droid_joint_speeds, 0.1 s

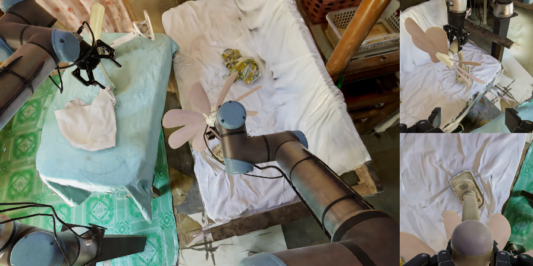R joints 106 -77 121 -149 -90 -17, 482 -98 171, 24 7 -97, -53 84 -7, 48. L joints 85 -75 87 -94 -130 -66, 556 289 369, -17 -62 -76, -91 39 -11, 88. Camera 114 -103 1026, 38 10 -92, 13 -99 -5

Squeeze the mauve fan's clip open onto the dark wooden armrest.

[-0.08, 0.00, -0.07, 0.23, 0.18, -0.86, 0.91, 0.00, 0.00, 0.00, 0.00, 0.00, 0.00, 0.00]
